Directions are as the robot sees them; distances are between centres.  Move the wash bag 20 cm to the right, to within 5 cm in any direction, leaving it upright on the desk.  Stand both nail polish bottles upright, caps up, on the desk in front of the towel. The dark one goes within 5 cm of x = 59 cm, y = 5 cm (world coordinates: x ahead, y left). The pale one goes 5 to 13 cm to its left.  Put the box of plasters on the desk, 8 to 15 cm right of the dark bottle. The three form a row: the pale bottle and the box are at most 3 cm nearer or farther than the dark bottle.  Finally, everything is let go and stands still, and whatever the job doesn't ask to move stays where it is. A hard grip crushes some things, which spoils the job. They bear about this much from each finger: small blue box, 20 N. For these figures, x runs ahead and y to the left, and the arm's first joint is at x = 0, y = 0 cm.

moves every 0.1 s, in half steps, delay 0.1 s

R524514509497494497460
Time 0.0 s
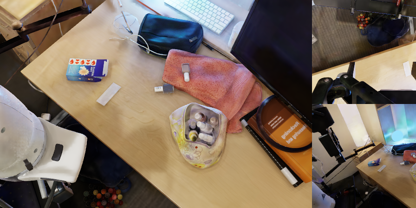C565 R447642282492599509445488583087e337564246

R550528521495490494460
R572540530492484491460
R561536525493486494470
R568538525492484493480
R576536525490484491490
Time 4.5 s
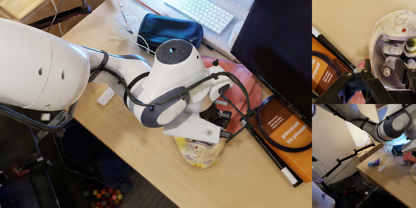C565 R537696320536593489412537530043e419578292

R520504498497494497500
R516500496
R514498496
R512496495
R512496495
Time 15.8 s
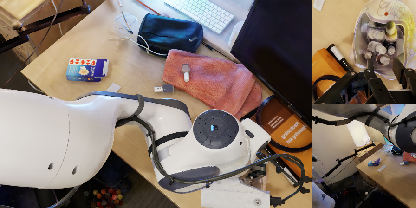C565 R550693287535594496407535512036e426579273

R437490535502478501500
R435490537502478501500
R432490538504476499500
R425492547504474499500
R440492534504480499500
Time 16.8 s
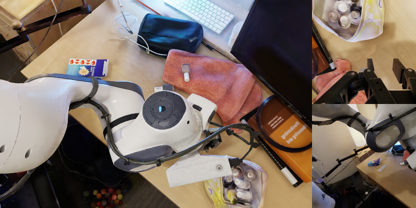C565 R525694305530595507406531485036e414569273

R440496539504480499500
R432500544504476499500
R448498534504482499500
R447496536505480497500
R445496538505480497500
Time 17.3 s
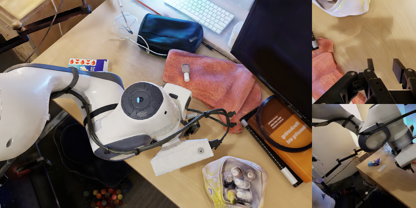C565 R513696314526596512408528472036e409566273

R439498544504476499500
R452496534504482499500
R452496536505482497500
R449496539505480497500
R441498545505476497500
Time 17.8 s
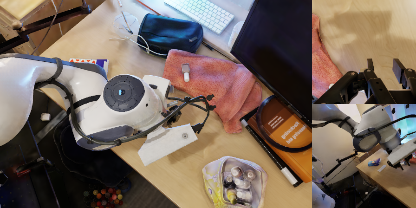C565 R501698322522596516412527460036e406564274

R454496534503482497500
R454494536503482497500
R452494540503480497500
R444496548505478497500
R459494538505482497500
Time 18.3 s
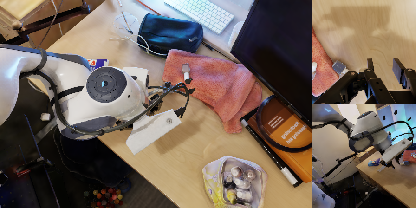C565 R489700331517596520418525448036e403563275

R457494537505482497500
R455494539505480497500
R446496547505478497500
R461494539503484497500
R460494542503482497500
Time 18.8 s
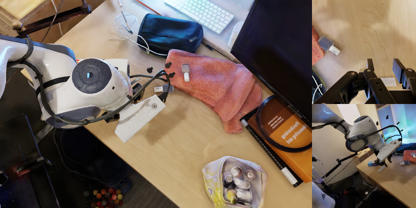C565 R476702340511597523426524438036e400562277

R457494546505480497500
R448496555505478497500
R461494545505484497500
R460494544505482497500
R456494549505480497500
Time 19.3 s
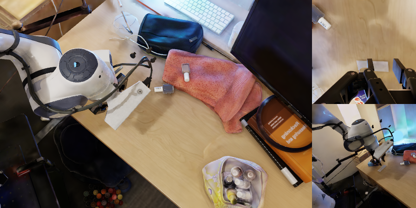C565 R464703348506597525434523428036e398562278

R447496557505478497500
R462494549505484497500
R459496552507482498500
R456498556507480498500
R448500564507478498500
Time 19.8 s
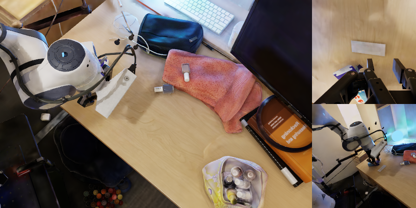C565 R453705355501597526444522420036e397561280

R460500557506484500500
R456500562508482500500
R455502566508480500500
R447506572510478503500
R461504561508482500500
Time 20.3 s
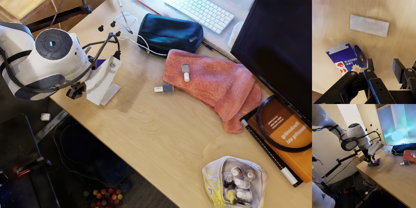C565 R441706363496596526455522413036e397562282

R460504565508482500500
R458504571508480500500
R449504579510476503500
R464500573510482503500
R462504576510482503500
